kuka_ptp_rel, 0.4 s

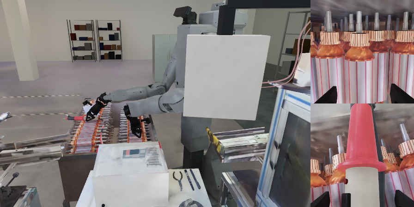R joints -22 -10 8 68 -39 -41 -36, 754 -308 97, 61 -25 -76, -38 -92 0, 67. L joints 55 27 -94 -84 -30 -43 65, 440 -10 52, -29 -9 -95, 21 96 -16, 54. Camera 765 1237 747, -32 -88 -34, -94 34 0

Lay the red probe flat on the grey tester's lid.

R: PTP_REL {A1 0.09, A2 -0.25, A3 -0.06, A4 0.19, A5 -0.30, A6 -0.23, A7 0.69}
R: GRIP(68.1)
L: PTP_REL {A1 0.09, A2 0.14, A3 -0.18, A4 -0.15, A5 -0.06, A6 0.08, A7 -0.17}
L: GRIP(53.3)
